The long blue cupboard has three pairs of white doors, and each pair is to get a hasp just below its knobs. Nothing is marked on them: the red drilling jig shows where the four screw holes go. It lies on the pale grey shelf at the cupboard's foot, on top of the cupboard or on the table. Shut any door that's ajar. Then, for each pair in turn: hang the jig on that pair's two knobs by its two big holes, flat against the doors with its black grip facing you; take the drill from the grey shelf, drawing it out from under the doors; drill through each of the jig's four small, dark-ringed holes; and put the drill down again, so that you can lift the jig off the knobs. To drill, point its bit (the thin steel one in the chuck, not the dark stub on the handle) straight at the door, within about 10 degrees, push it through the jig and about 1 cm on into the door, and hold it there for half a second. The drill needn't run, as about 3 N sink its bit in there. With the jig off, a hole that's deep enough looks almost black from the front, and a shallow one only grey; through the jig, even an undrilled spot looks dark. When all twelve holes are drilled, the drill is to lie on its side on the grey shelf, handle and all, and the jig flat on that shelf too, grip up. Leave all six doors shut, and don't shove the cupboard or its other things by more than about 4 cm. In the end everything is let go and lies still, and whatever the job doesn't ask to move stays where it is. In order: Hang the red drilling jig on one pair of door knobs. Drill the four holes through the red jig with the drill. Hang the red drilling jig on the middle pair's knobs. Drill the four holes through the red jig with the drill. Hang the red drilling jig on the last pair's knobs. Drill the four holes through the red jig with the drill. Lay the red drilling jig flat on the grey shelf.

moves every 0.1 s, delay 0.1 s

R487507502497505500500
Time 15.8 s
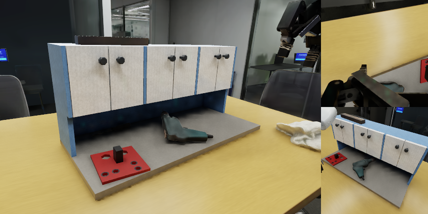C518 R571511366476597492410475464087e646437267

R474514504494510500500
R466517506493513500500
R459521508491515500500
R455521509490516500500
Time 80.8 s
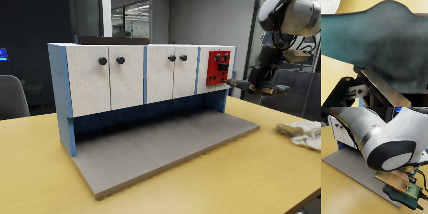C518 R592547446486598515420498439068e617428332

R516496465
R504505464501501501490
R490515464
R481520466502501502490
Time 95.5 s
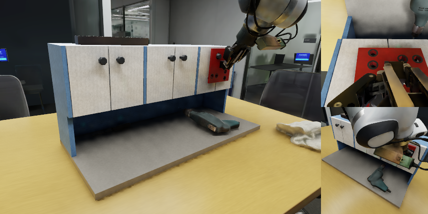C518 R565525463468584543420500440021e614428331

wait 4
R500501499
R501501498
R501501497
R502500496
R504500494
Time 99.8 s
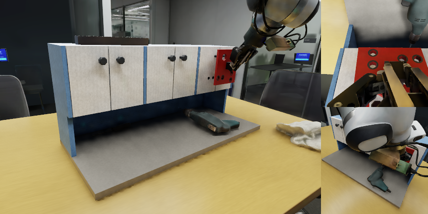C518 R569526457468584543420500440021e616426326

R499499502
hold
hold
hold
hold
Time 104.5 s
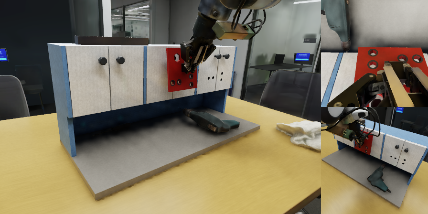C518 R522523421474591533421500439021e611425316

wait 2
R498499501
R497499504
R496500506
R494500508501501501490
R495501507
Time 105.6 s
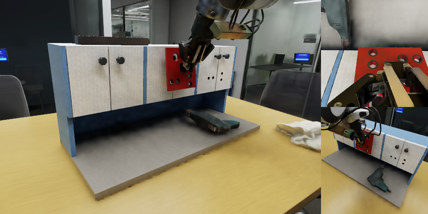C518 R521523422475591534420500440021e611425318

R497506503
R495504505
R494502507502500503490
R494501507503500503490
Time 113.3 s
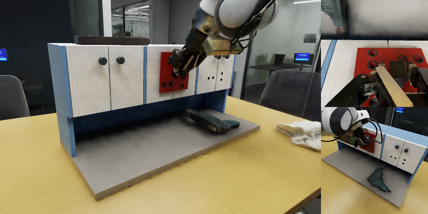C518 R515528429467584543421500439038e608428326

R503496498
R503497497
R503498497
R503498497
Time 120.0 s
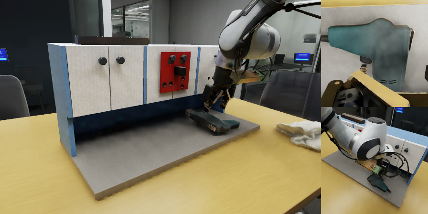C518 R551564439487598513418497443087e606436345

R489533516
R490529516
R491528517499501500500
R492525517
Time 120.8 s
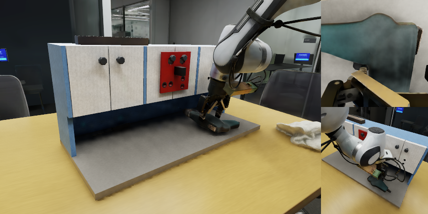C518 R548575441487598513418496444087e603441352

R497518512
R498517512
R498518511
R498519510
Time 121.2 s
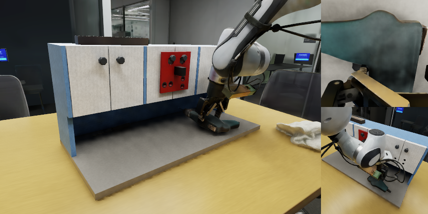C518 R547577442487598513418497444087e602443354

R499518508
R499516507
R500514506498500499495
R500512506498500499495
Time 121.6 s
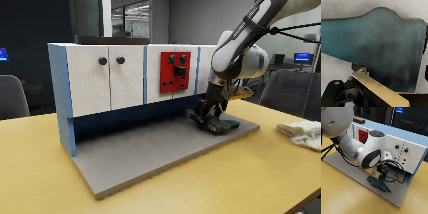C518 R547579443486598514418497443086e602444355

R501512505
R501511504
R500507503
R500503502
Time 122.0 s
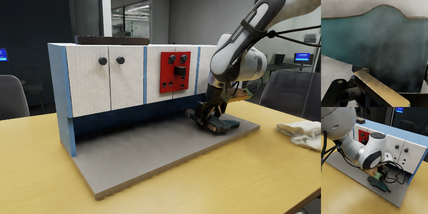C518 R547582444487598513417496444082e601446357

hold
R500496501
R500495500
R500495500
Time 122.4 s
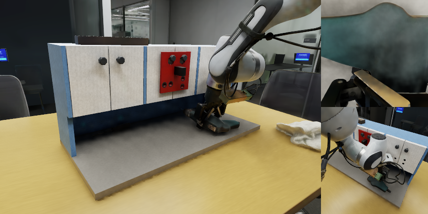C518 R547583444488599512417496444082e601447358

R501496499501499500493
R501497498501499500493
R501497498500499500488
R501497498500500500493
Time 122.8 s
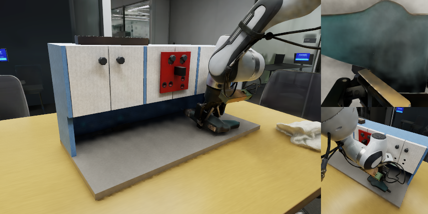C518 R547582445487598512417496444074e601447358

R502497498500500500488
R500498497500500500493
R500497497500500501460
R500497497500500501460
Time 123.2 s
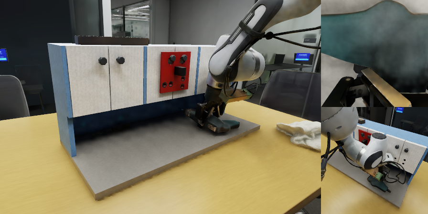C518 R547582445488598512417497444068e601447358

R500497497500500501460
R500497497
R500497497
R500497497
R500497498
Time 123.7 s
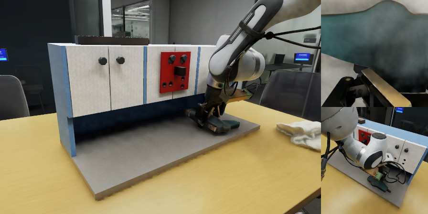C518 R547582445488598512418497443068e601446357

R499497499
R499497500
R499497501
R499498502
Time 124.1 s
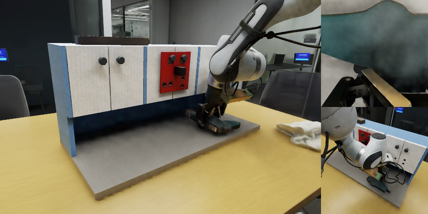C518 R547582444487599512418496443068e601446357

R499498503
R499498503
R499498503
R499498503
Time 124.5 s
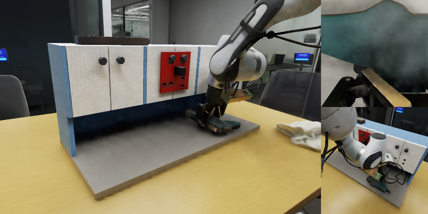C518 R547582443487599511418496444068e601446357

R499498503
R500491501
R502484498
R506477491
R511471484
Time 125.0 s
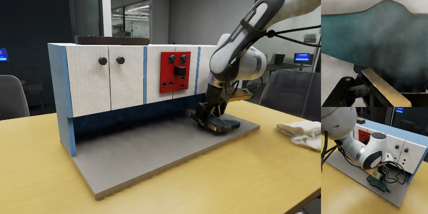C518 R547581444486598512417495444068e602445356

R517473471500499498490
R522476461
R521482460499498498490
R522484457
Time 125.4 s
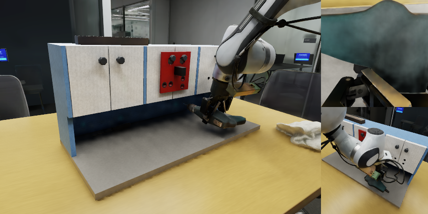C518 R551574437487598512417496444068e604439350

R522484457499498498490
R520485464
R519482463
R518479462
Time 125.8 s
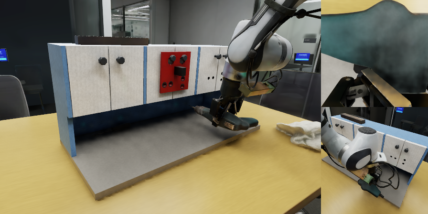C518 R557572425489599510417496444068e608433341

R516479466501498499490
R510468464501497498490
R504457463500497498490
R493443465499497498490
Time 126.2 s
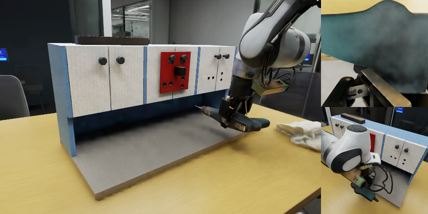C518 R561568415490599509418497443068e611429330

R484433468499497497490
R477428473499497497490
R473428476499498497490
R470439488
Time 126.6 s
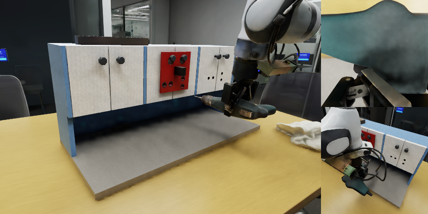C518 R557552405492599507420498441068e614425315

R469450501499500498490
R476468509
R484481511
R490490511
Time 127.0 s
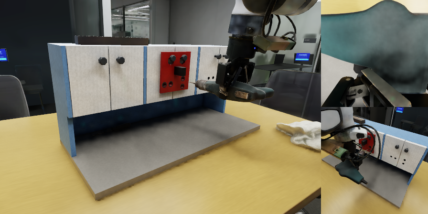C518 R551539401494600508420499440068e616424307

R493494510
R493494510
R492494511
R493493511
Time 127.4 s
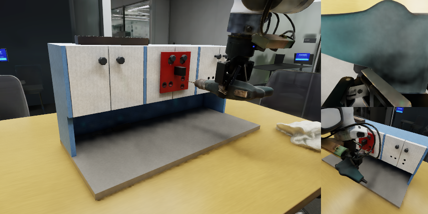C518 R551539401494600507420499440068e616424307

R494494510
R497496506
R499498503
hold
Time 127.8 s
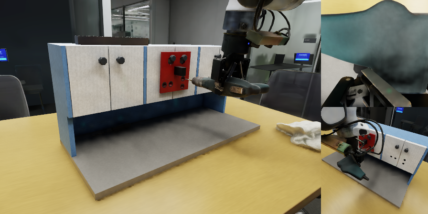C518 R549537404494600506420499440068e615424310

R501500498
R501500498
R501500498
R501500498
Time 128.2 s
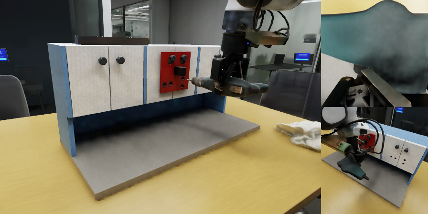C518 R548537404495600506420499440068e615424310

R502500498
R502500499
R502502500
R502504502
R500503504
R498503507
R496502508
R496501507
R495501507
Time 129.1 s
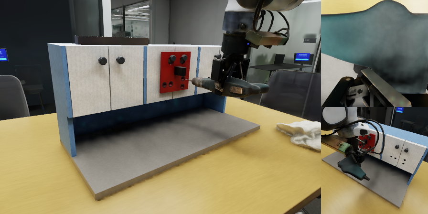C518 R549538404495600506420500440068e615424311

R496501506
R496501506
R496501506
R496500506
R496501506
R497501504
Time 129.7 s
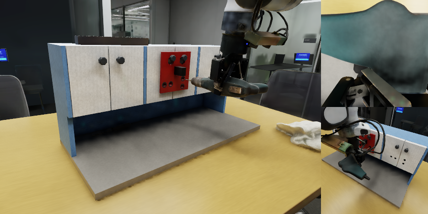C518 R548538405495600506420500440068e615424312

R499501503
hold
hold
hold
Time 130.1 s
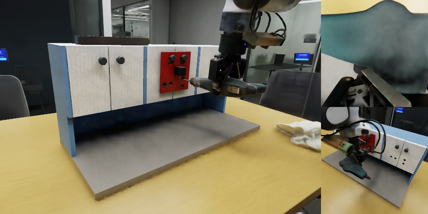C518 R547538406495600506420499440068e614424313

hold
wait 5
R497500502
R494500505
R492498508
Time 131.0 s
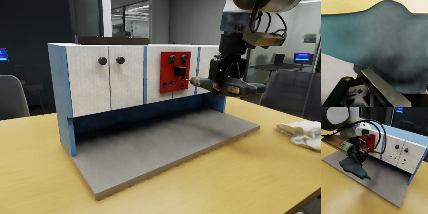C518 R548538407495600506420499440068e614424313

R489497510
R488496512
R488497512
R491498509
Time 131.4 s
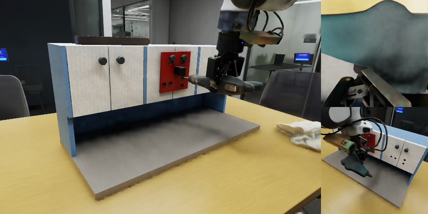C518 R546537409494600507420500440068e614424314

R489497512
R487497514
R486496515
R484496517
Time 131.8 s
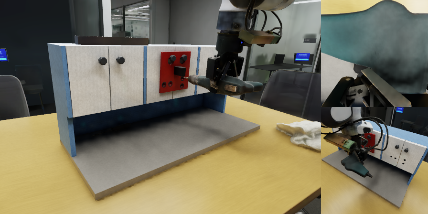C518 R546537409496600506420500440068e613425315

R483495520
R482495520502500503490
R482495520502500503490
R482494520502501503490
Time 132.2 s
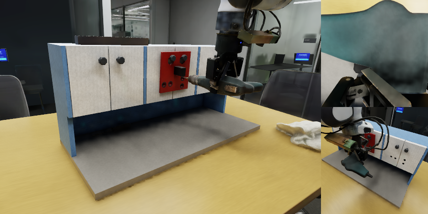C518 R546538409497600505420500440068e613425316

R482494520503501504490
R482493520503501504490
R482493520503501504490
R482493520503501504490
R482493520503501504490
R482493520503501504490
R482493520503501504490
R482493520503501504490
R486496515503501504490
R491500509503501504490
R496503503503501504490
R500506498503501504490
R500505498502501503490
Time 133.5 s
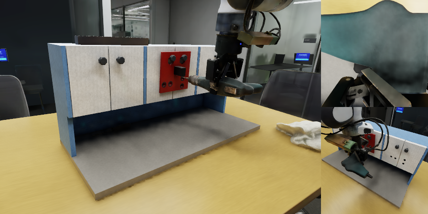C518 R546539409497600505420500440068e613425316

R503500494500501502490
R506496489498501500490
R505495489
R507494486496500499490
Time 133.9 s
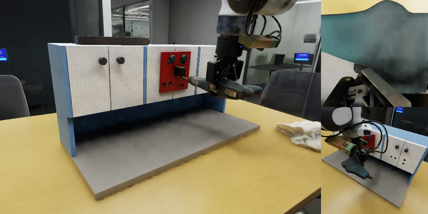C518 R547540409496600506420500440068e613425316

R508493484496500499490
R509493483495500498490
R506494487496500499490
R503496491496500500490
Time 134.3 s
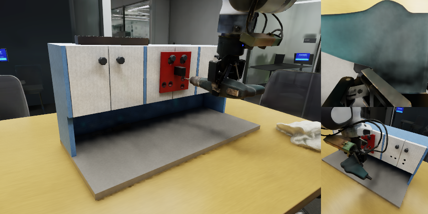C518 R548539407498600504420501440068e613425315

R500497495
R498498497
R498498497
R498498497
R498498496
R498498496
R497499497
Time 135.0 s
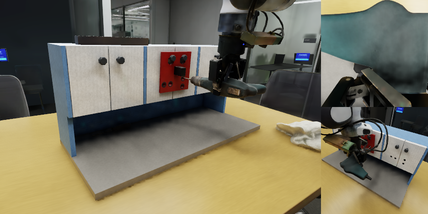C518 R548539407498600503420501440068e613425315

R498500498
hold
hold
hold
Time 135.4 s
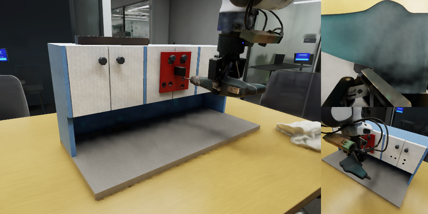C518 R548538406497600502420499440068e613425315

hold
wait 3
R498502503
R495504507
R493502510
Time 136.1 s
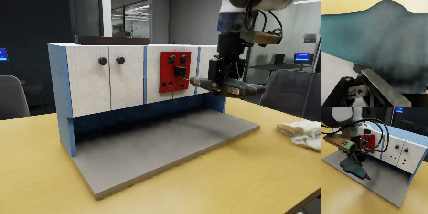C518 R548539406497600501420499440068e613425316

R492500512
R492498513
R493496513
R495497510
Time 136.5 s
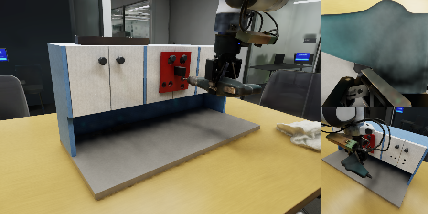C518 R546538408497600500420498440068e612425318

R494497511
R494497512
R494497511
R493497512
